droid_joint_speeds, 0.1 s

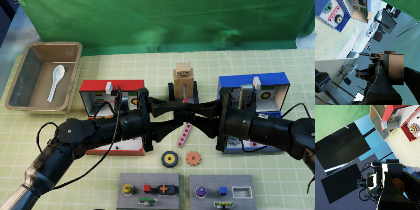R joints 24 73 -57 84 44 24, 272 -13 326, 35 91 -22, -52 0 -85, 24. L joints -24 71 -57 -81 44 -30, 267 23 331, 37 -90 -22, 54 1 84, 37. Camera -2 5 851, 49 10 -87, 5 -100 -8

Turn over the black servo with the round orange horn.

[-0.19, -0.10, 0.03, -0.11, 0.16, 0.00, 1.00, 0.37, -0.24, 0.11, 0.13, 0.38, 0.03, 0.61]
